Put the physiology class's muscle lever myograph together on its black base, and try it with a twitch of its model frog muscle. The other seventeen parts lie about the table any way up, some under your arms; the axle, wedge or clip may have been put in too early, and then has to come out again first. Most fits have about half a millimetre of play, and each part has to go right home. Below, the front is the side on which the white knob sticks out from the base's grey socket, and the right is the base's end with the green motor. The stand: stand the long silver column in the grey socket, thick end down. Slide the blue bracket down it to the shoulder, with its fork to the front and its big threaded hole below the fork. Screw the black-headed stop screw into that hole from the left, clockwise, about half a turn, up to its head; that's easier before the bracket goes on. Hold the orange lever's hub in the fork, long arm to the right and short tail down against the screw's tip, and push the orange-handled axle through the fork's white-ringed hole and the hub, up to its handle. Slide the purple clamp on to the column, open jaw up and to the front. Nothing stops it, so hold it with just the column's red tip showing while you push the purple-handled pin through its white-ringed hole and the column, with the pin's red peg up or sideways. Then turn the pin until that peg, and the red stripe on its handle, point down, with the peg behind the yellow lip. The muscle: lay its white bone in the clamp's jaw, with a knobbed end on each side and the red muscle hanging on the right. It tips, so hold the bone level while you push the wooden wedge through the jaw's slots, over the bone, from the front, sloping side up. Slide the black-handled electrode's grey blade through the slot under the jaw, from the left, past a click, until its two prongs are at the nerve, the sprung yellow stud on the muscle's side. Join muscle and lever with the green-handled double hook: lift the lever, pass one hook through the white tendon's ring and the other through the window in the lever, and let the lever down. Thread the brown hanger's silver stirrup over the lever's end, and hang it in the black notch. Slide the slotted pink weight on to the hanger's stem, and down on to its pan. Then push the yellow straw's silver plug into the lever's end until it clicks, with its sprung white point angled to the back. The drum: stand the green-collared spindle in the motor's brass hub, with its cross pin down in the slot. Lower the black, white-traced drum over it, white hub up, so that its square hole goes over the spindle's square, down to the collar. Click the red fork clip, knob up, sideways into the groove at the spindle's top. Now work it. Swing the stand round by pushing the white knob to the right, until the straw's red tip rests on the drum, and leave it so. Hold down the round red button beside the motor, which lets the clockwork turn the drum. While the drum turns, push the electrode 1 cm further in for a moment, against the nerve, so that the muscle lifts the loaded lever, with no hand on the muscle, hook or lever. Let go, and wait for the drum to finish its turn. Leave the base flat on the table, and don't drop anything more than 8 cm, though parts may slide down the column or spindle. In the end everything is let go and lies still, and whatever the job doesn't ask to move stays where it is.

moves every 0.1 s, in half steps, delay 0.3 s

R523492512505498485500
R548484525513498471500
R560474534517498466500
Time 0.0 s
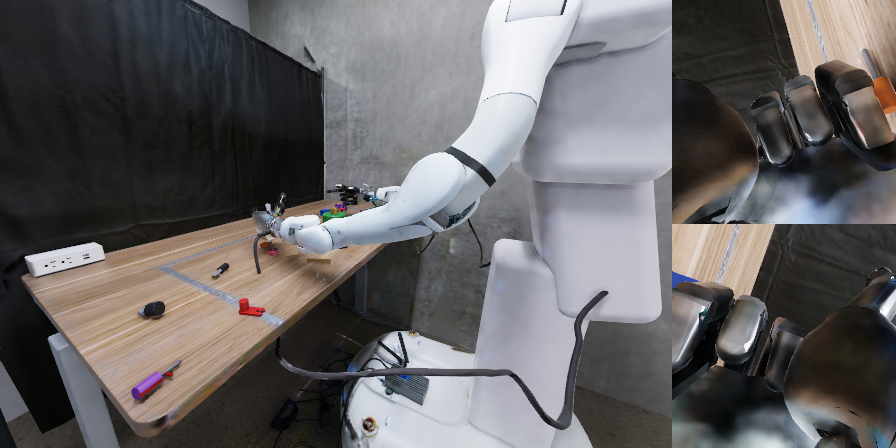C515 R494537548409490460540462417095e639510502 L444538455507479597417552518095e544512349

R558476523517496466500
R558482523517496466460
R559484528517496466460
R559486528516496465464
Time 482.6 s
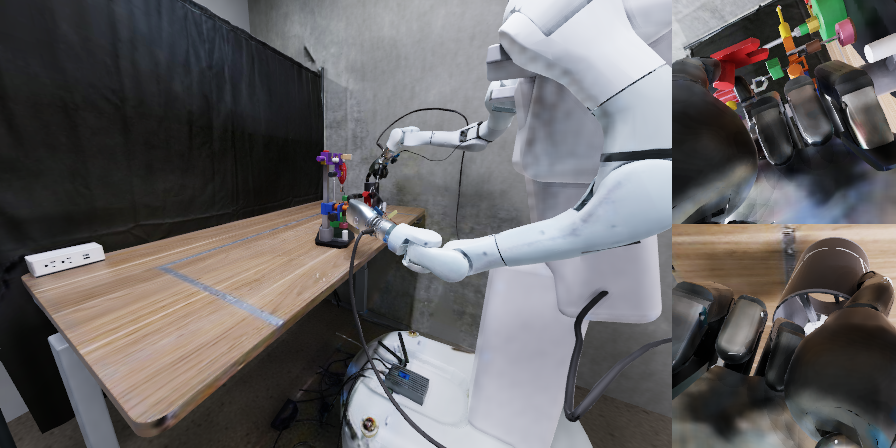C515 R548535591495598482533485407081e649478529 L522527441526474593409525533012e607512337

R462474472498486504490
R464474471498486504490
R457470463498482504490
R447462455499478505490
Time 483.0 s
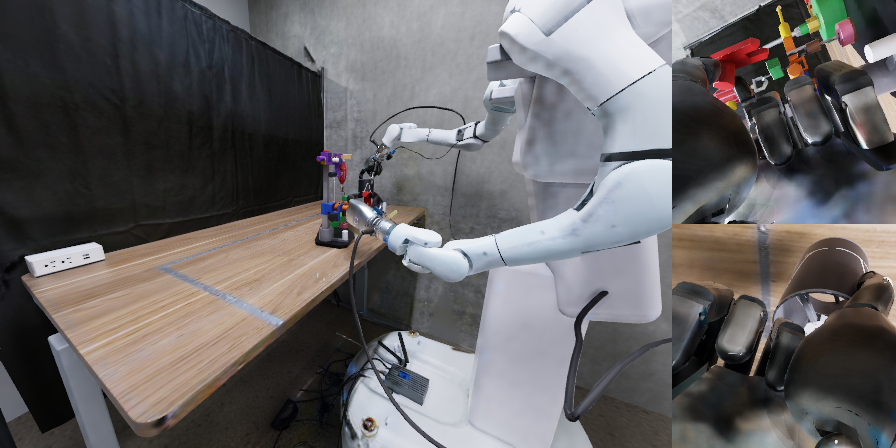C515 R539530584495598479544484412081e645477529 L522527441526474593409525533012e607512337

R464472471500484504490
R467472468499484503490
R460466461499480503490
R452460454499478505490
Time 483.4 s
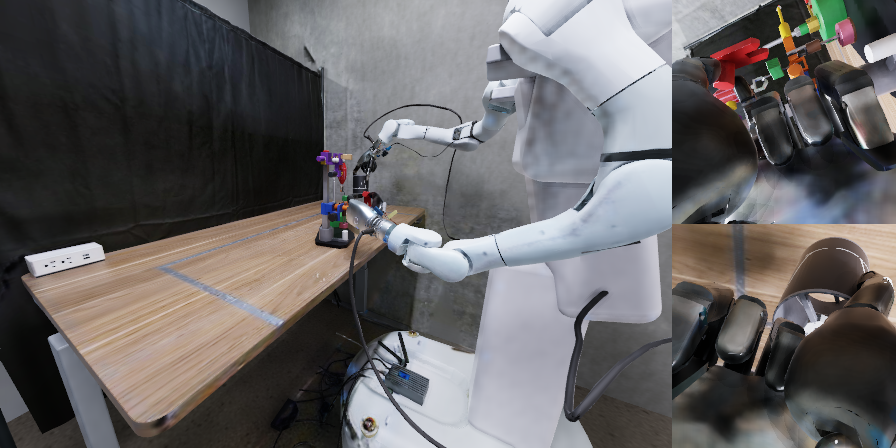C515 R532525577495597478555484418081e642477530 L522527441526474593409525533012e607512337

R468472470499486505490e488486507
R472472468500486504490e491484508
R466466462502480503490
R456458450501476506490
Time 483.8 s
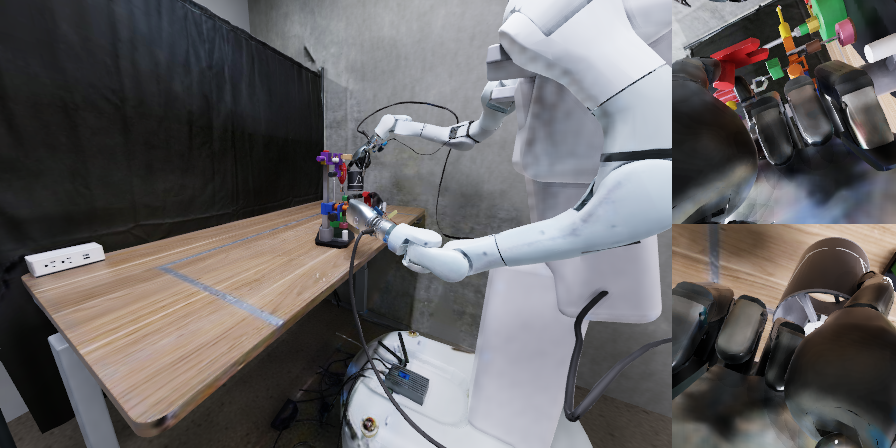C515 R524520569495597475565484426081e638476531 L522527441526474593409525533012e607512337

R470470466500484504490
R473472467500484504490
R467466457502478503490
R461458447502476503490e475480508
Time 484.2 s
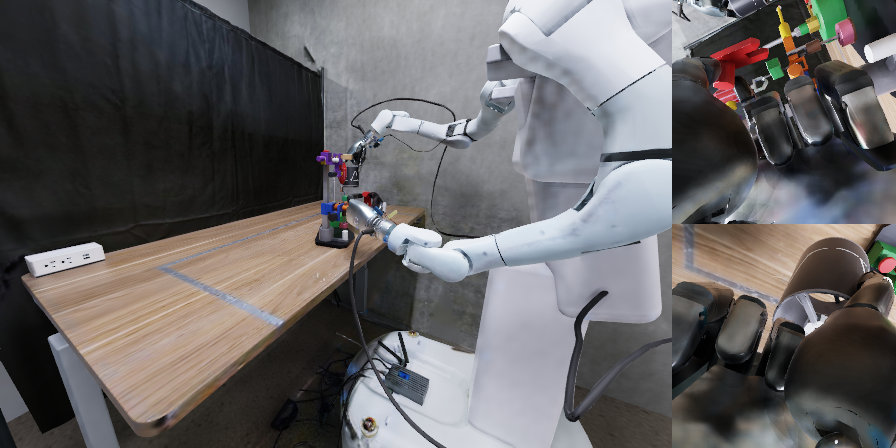C515 R518514562496597476574487434081e635474532 L522527441526474593409525533012e607512337

R474470464500484504490e486478508
R478472467503484505490
R473470455505478504490
R465460442503472505490
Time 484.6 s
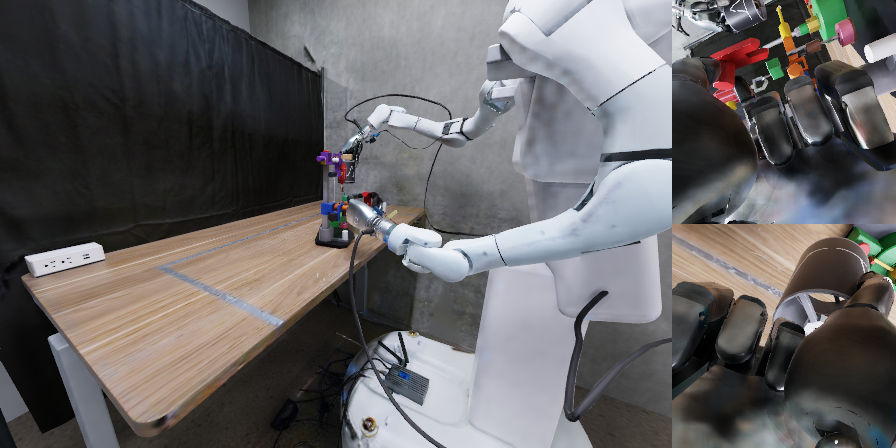C515 R511508553496597476583489445081e630472533 L522527441526474593409525533012e607512337

R467460441505472504490
R470462443505472504490
R474466448505474504490e475476505
R475470447508474505490e478474506
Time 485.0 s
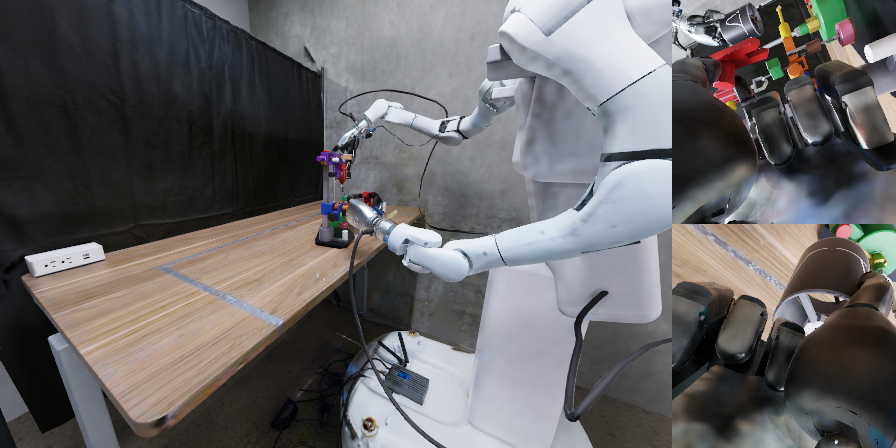C515 R506502543498597478591493460081e626470534 L522527441526474593409525533012e607512337

R477474442511472503490
R480480447508476502490
R485484451508476502490
R489488458511478503490
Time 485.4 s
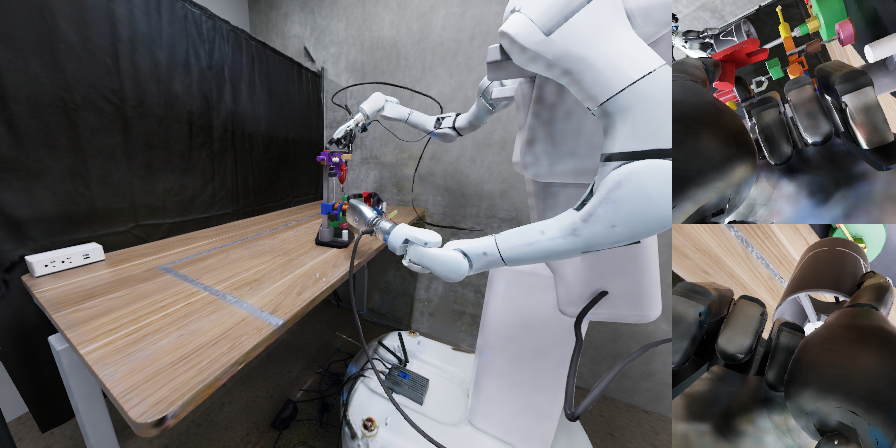C515 R501496531499598482597497478081e620467534 L522527441526474593409525533012e607512337

R488488456511480503490e483478503
R492492472507486500490e491476505
R497500479505488501490
R497510483504490500490
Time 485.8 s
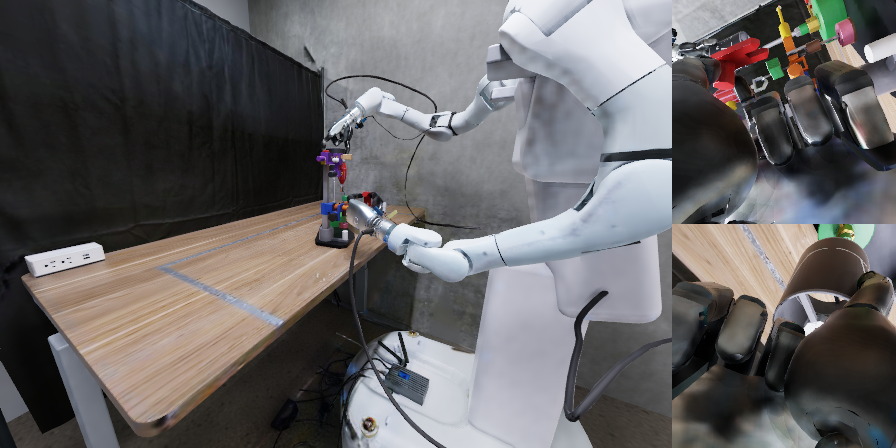C515 R498494521500599488600499492081e616466534 L522527441526474593409525533012e607512337

R497512483504492500490
R496508486504494500490
R497506488505494501490
R498506485504494502490e500488504
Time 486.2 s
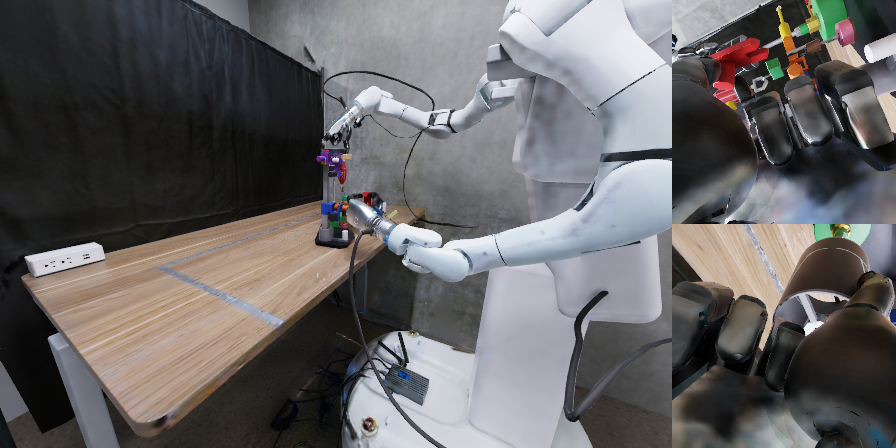C515 R497495517501600491600499499081e614464534 L522527441526474593409525533012e607512337

R499506487503494501490e500486504
R499506491503494498490
R499502494
hold
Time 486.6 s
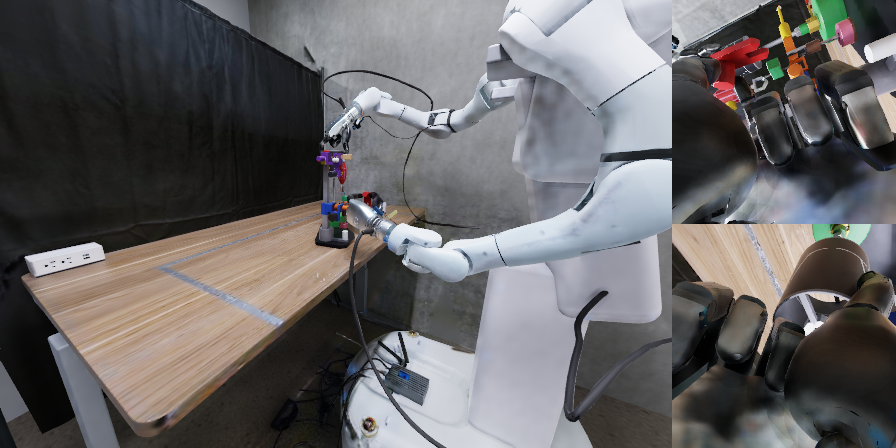C515 R497497515501600494600499503081e614463534 L522527441526474593409525533012e607512337

hold
hold
hold
hold
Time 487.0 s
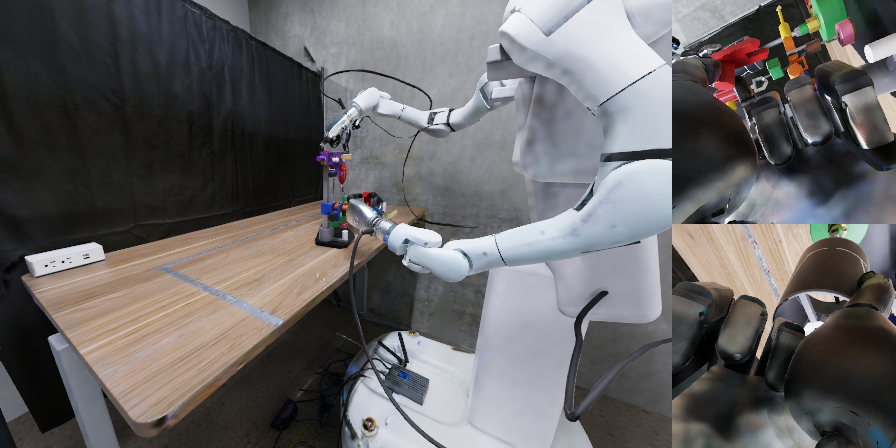C515 R497498514502600495600498505081e613463534 L522527441526474593409525533012e607512337

R499504503501500502490
R500510504
R501512502499500503490
R499512498
R499514498
R501512497
R501514497
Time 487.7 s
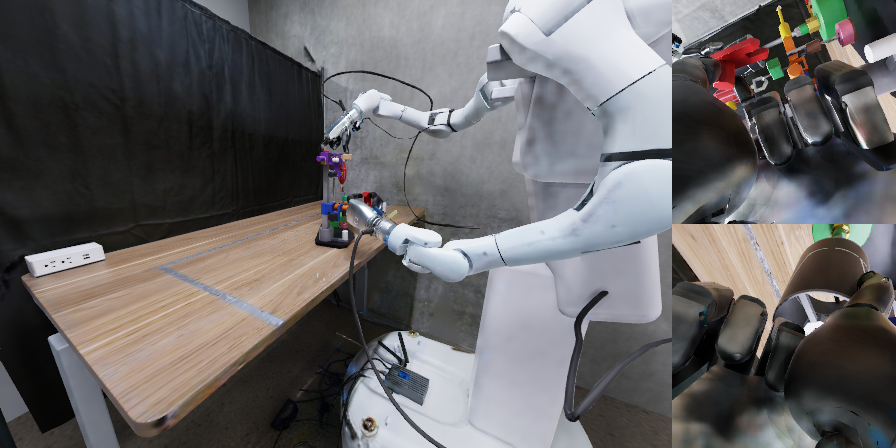C515 R497500515501600495600500505081e614463534 L522527441526474593409525533012e607512337

R501516497
R501514497
R501516497
R499516498
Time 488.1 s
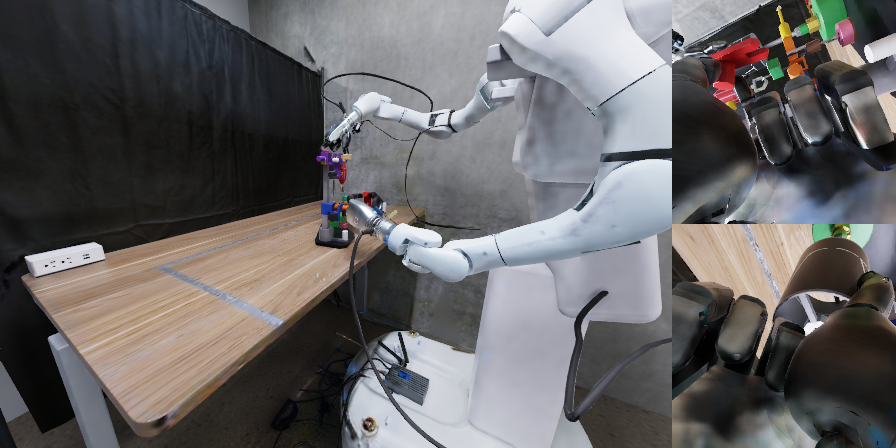C515 R497502515500600495600500505081e615465534 L522527441526474593409525533012e607512337

R502516499
R502514499
R500516500
R499514498
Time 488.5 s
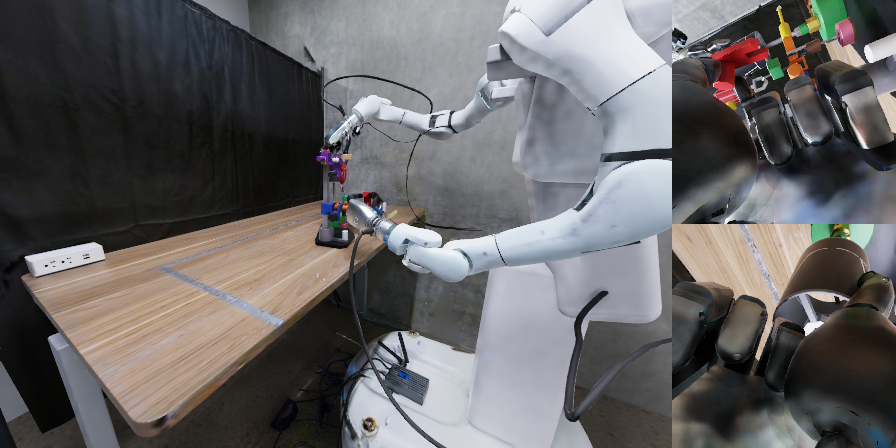C515 R497505515500600495600500505081e615465534 L522527441526474593409525533012e607512337

R501516497
R501516497
R501514497
R501514497
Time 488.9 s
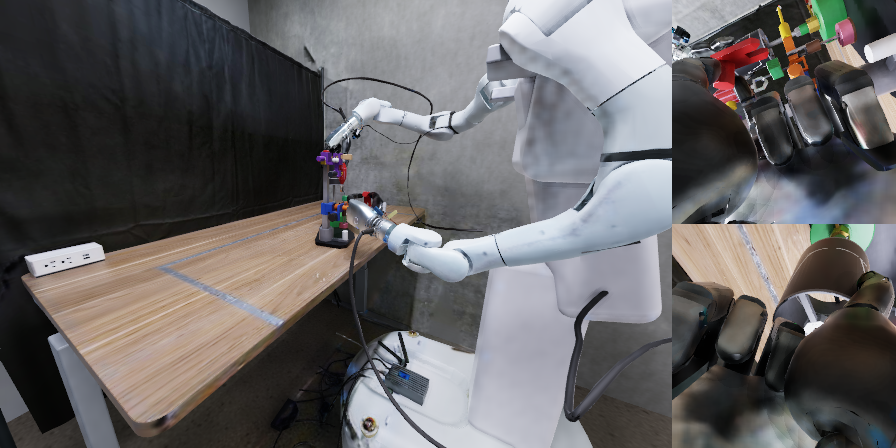C515 R497507515500600495600500505081e616466534 L522527441526474593409525533012e607512337

R499516498
R499516498
R502516499
R501514497
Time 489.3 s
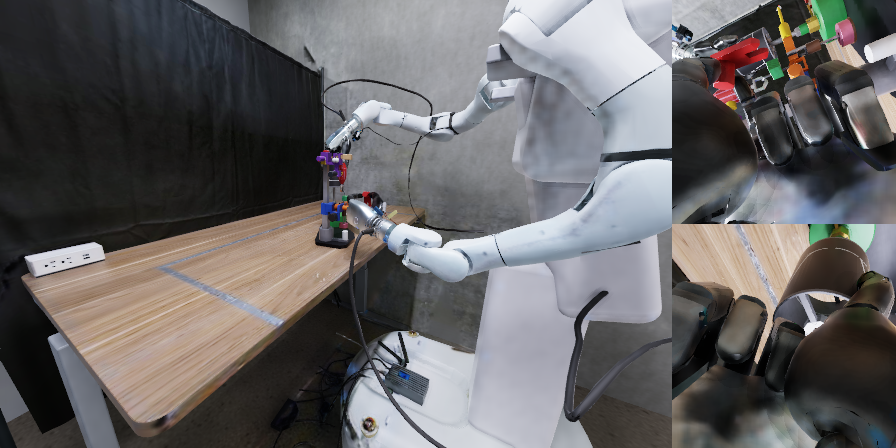C515 R497510515500600495600500505081e616467533 L522527441526474593409525533012e607512337

R501514497
R499514498
R499516498
R501516497
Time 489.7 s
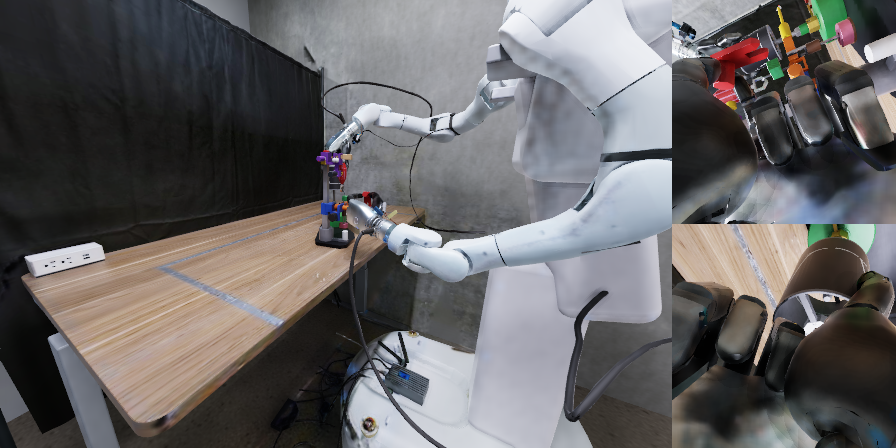C515 R497512515500600495600500505081e616468533 L522527441526474593409525533012e607512337

R501516497
R501516497
R501514497
R501514497
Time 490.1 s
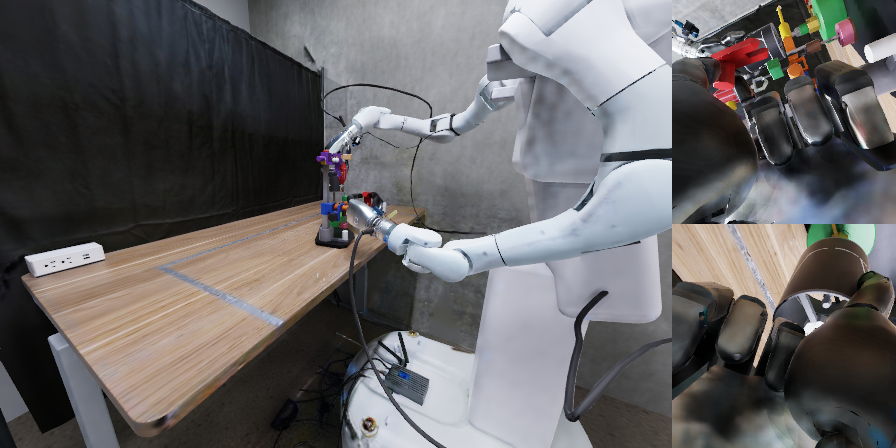C515 R497515515500600495600500505081e617469533 L522527441526474593409525533012e607512337

R499516498
R499516498
R501516497
R500516496
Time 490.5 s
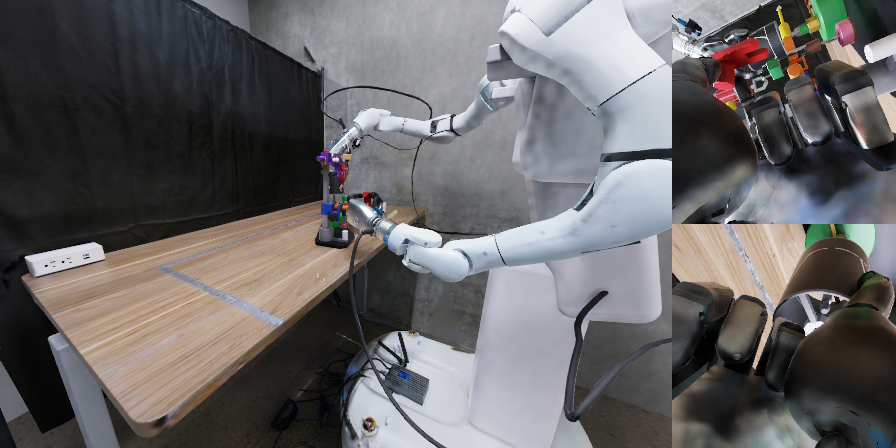C515 R497517515500600495600500505081e617470533 L522527441526474593409525533012e607512337

R501514497
R501508497
R499504498
hold
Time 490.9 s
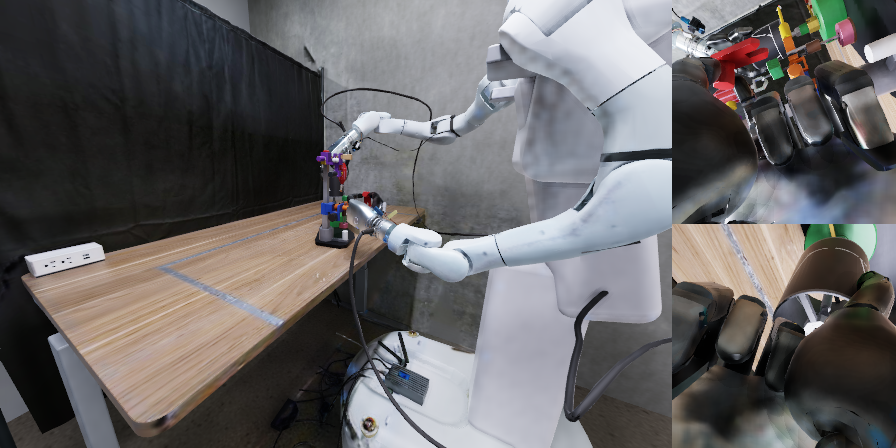C515 R497520515500600495600500505081e617470533 L522527441526474593409525533012e607512337

hold
R500500496
R500500496
hold
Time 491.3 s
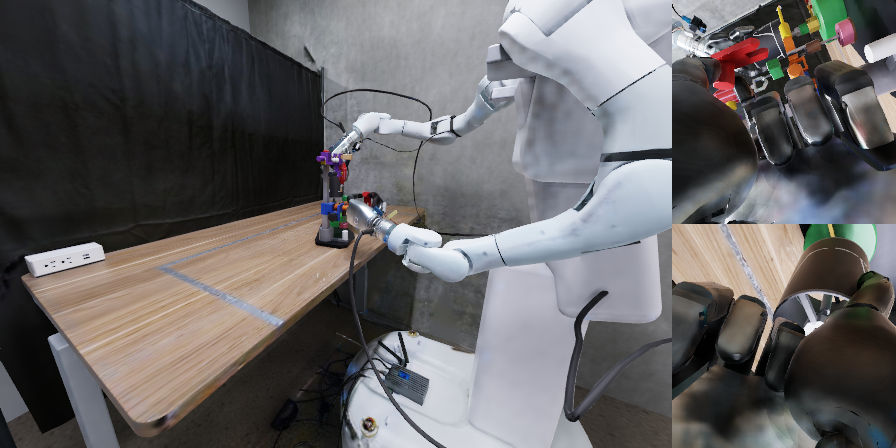C515 R497520515500600495600500505081e617471532 L522527441526474593409525533012e607512337

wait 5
R499504498
R498510497
R499514498
R501514502
R502514503
R501514502
R501510502
